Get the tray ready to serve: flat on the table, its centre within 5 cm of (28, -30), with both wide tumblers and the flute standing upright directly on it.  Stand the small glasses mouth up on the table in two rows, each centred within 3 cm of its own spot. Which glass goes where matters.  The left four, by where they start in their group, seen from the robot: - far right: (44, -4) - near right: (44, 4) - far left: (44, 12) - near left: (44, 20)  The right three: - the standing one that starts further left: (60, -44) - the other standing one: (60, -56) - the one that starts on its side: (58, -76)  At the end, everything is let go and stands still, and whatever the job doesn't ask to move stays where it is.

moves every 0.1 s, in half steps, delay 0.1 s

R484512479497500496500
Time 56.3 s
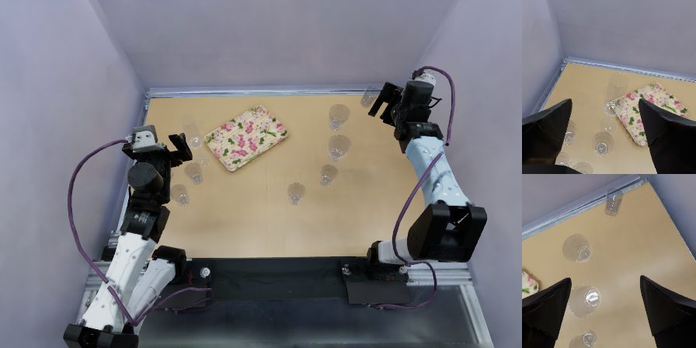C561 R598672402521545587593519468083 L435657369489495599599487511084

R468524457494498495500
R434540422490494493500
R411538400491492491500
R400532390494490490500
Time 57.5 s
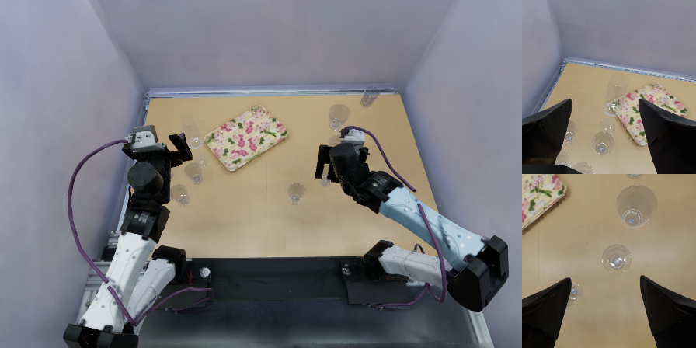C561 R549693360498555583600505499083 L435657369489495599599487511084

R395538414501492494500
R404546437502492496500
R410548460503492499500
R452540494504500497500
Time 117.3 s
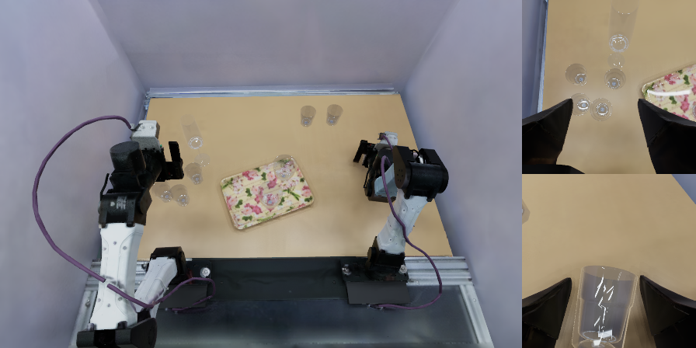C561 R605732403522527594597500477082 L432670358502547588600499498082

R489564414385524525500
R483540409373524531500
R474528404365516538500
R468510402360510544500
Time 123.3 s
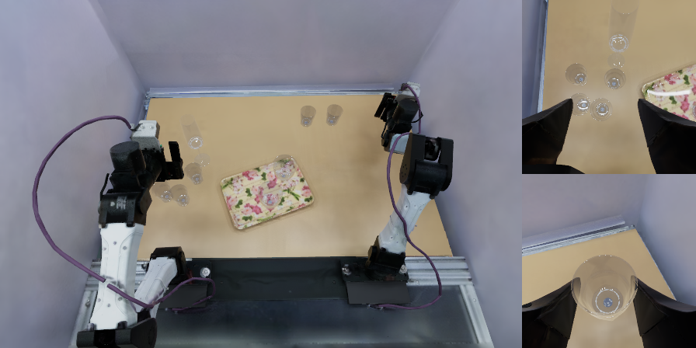C561 R623712439526512596596502474061 L432670358502547588600499498082

R506536510523498489490
R502488510525498490490
R501472512525498490490
R502484510518498491490
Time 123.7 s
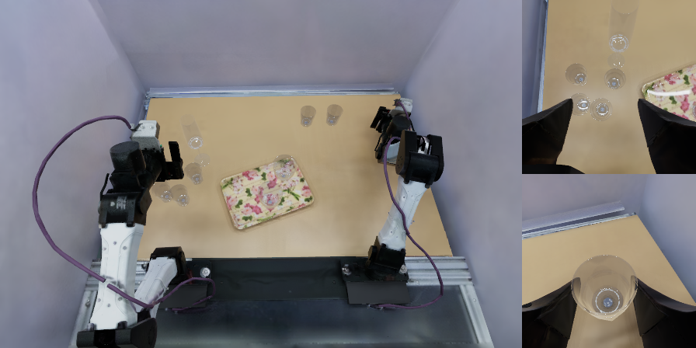C561 R624721439526509596597501474061 L432670358502547588600499498082

R503502508512498493490
R503498508510500494490
R503488508512500493490
R505476509512500493490
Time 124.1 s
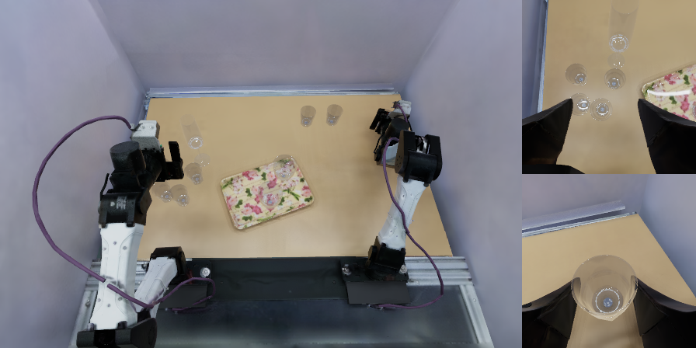C561 R624724439525509596597501474061 L432670358502547588600499498082

R503478508512500493490
R503478508512500493490
R503478508512500493490
R503478508512500493490
R503478508512500493490
R503478508512500495490
R503478508512500495490
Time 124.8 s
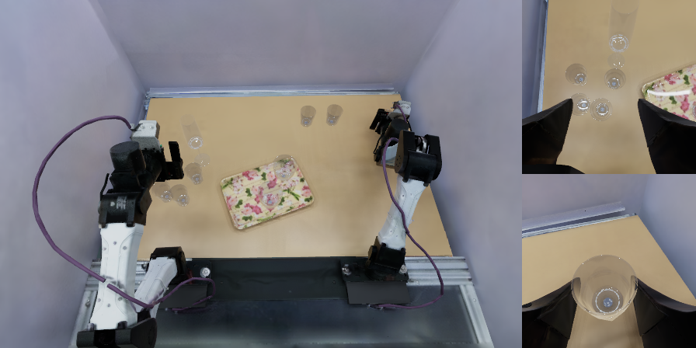C561 R624724439525507596597500474061 L432670358502547588600499498082

R501478507509500495490
R501480507508500497490
R501484507505500498490
R502484505
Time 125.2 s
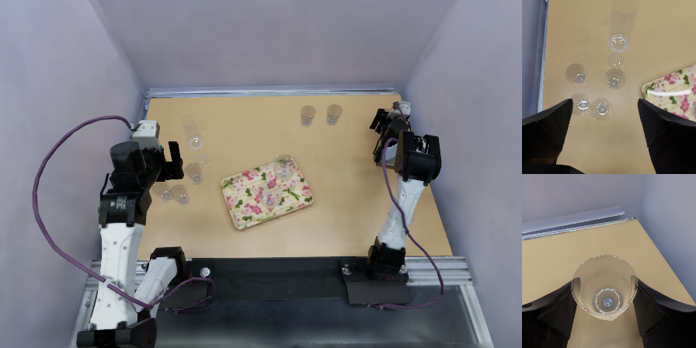C561 R624723439526506597597500474061 L432670358502547588600499498082

R502486505
R502486505
R502486505
R502486505
R502486505
R502486505
R502486505
R502488505
R501492503
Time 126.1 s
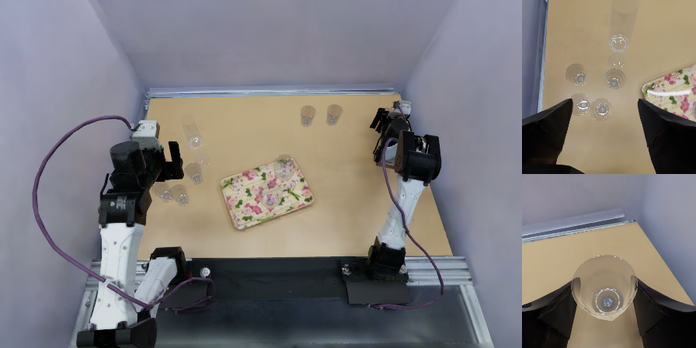C561 R624722440526504597597500474061 L432670358502547588600499498082

R499496502
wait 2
R499504502 L505498536514496498500
R499512502503498499490 L508496569526494497500
R500520500 L525510602535498497500
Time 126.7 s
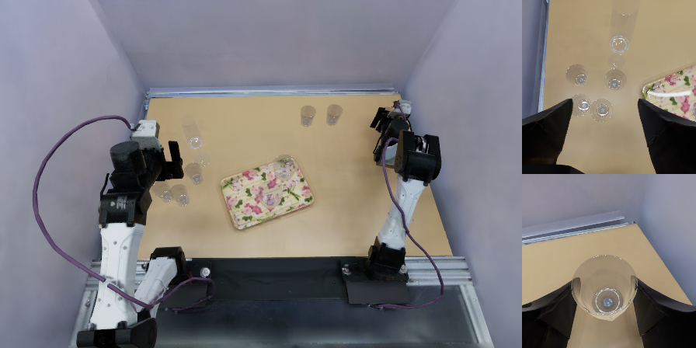C561 R624722440526503597597500474061 L432670360500545589600500500082

R500526500 L539520620538504496500
R498520499500500500523 L539530611529506496500
R500510500500500500523 L531530596522506495500
R495488479497500501522 L522514569517506497500
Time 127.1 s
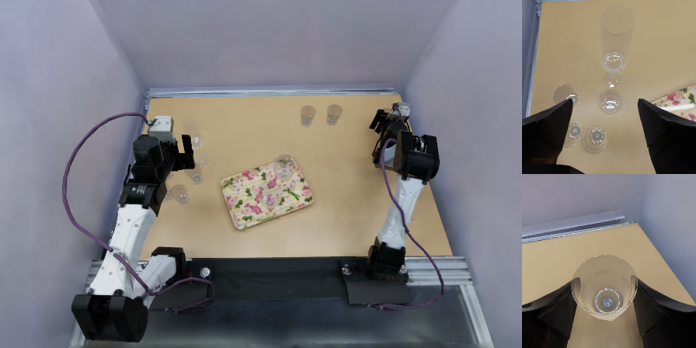C561 R624724440525501597597500475080 L437682375503541591600500496082

R489466459500500500500 L517498546514508498500
R478444422 L516488526512508499500
R472414395500500500500 L515488514509508500500
R471400396500500500500 L514490507507508499500
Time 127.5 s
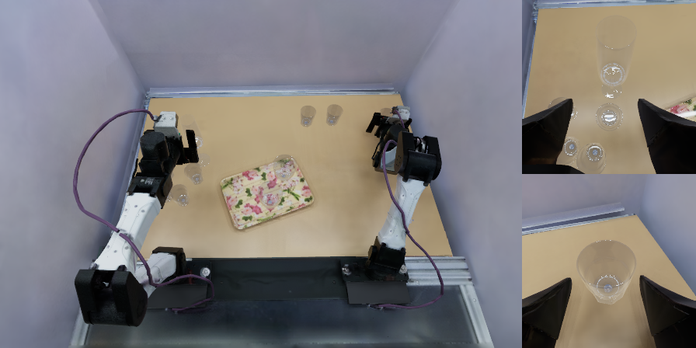C561 R622722431525506597597500475082 L437683381503538593600499497082

R475408407500500500500 L515492505505508498500
R483440431499500502500 L513494504504508500500
R486480444495500502500 L514496503504508500500
R492512462489500504500 L514496503504508500500
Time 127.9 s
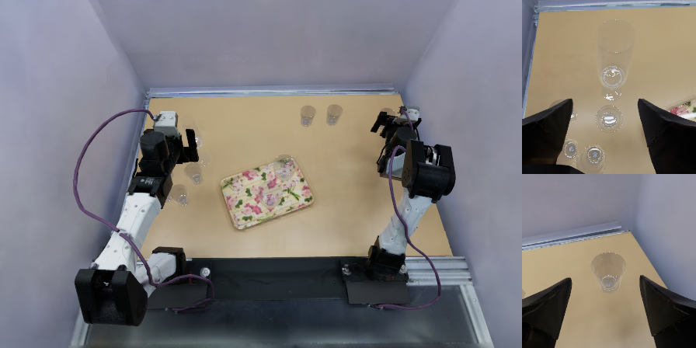C561 R619705422525498597597499475082 L437682381504537593600499496082

R494522472489500504500 L514496503503508499500
R496516480491500505500 L514496503503508499500
R496514480492500503500 L514498503503508499500
R496514480492500503500 L514498503503506499500
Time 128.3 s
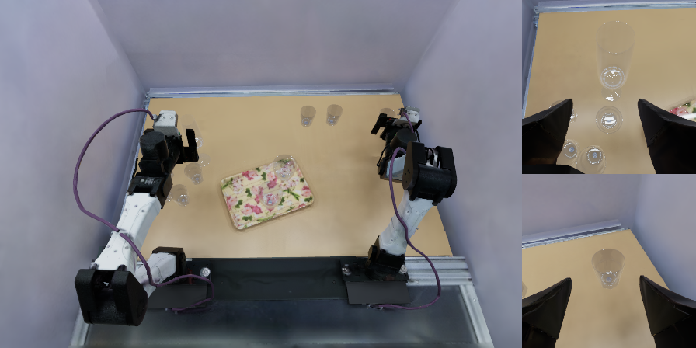C561 R619706420525499597597499475082 L437682381504536593600499496082

R496514480492500503500 L513498502503506499500
R497512483492500503500 L513498502503506499500
R497512483492500503500 L513498502503506499500
R498510486492500503500 L513498502503506499500
R497508487494500504500 L513498502503506499500
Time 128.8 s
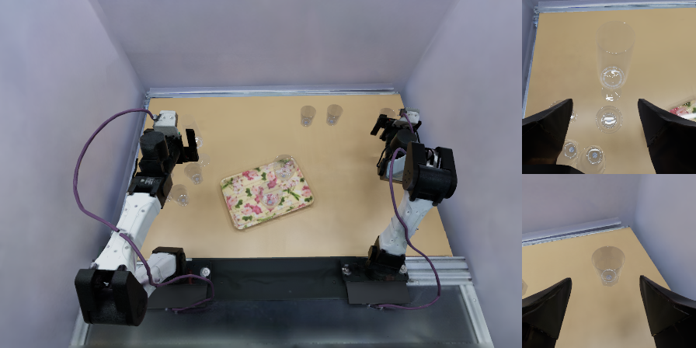C561 R618707420525500597597499475082 L437682381504536593600499496082

R499510488494500504500 L513498502503506499500
R499510488495500502500 L511500501502506501500
R499510488495500502500 L509502500
R499510488495500502500 L504502500
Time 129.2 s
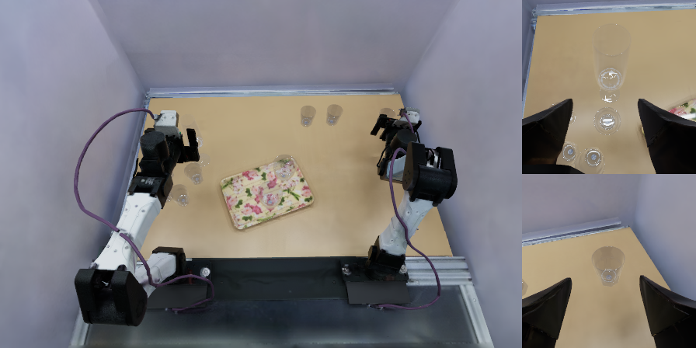C561 R618707420525500597597499475082 L438681381505535593600499495082

R499510488495500502500 L504502500
R499510488495500502500 L503502499
R498508490 L503502499
R499504493 L503504499
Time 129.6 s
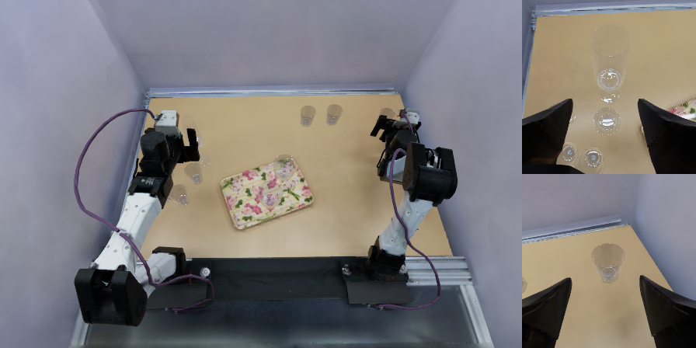C561 R618708419525502597597499475082 L439681381505535594600499495082

L503502499
L503504499
L503504499
L503504499
L503504499
L503502499
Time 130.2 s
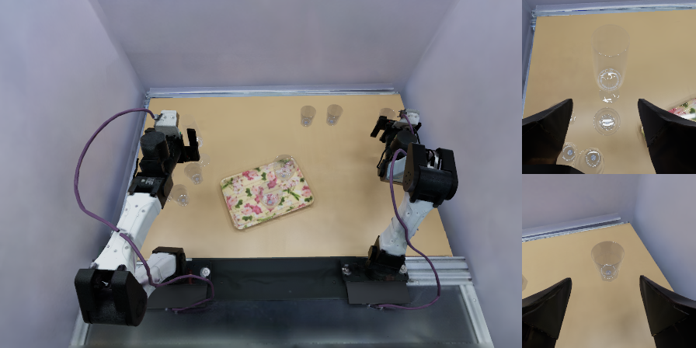C561 R618708418525503597597499475082 L439681381506535594600499494082

L503502499
hold
hold
L506502528505502498500
L510504556512502499500
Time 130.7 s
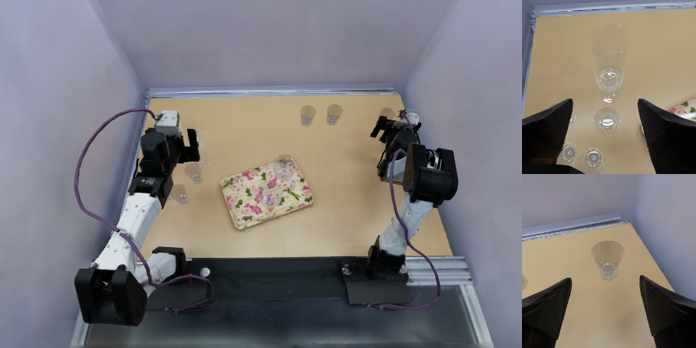C561 R618708418525503597597499475082 L439681382506535594600499494082

L511512581512502499500
L510514592512502499500
L506516588512500499500
L506510583512500499500
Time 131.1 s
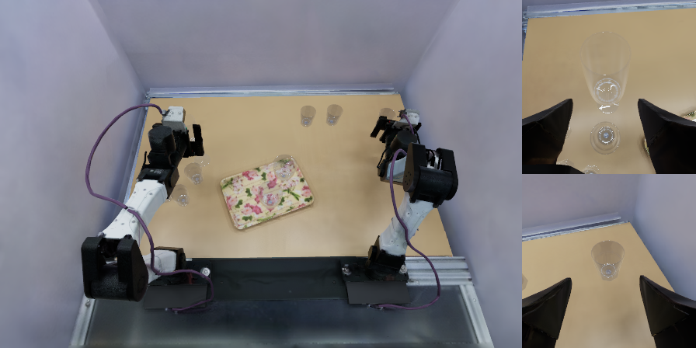C561 R618708418525503597597499475082 L440691393507537593600499492082

L503496571512500499500
L501484561512500499500
L501474547512498499500
L499472538510498498500
